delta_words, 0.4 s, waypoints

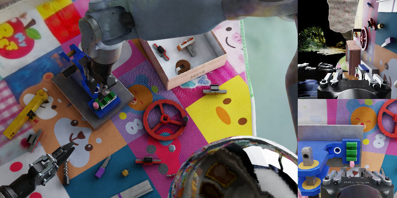R -138 996 427, -19 97 -17, 67 0 -75, 29. L -196 994 284, 71 12 70, -11 99 -6, 38. Camera 1113, 0 92 39, 100 0 0

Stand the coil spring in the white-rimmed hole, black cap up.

R right 0 tipaway 0 open 1 L left 6 down 25 near 33 tipnear 14 ccw 11 tipright 19 close 1
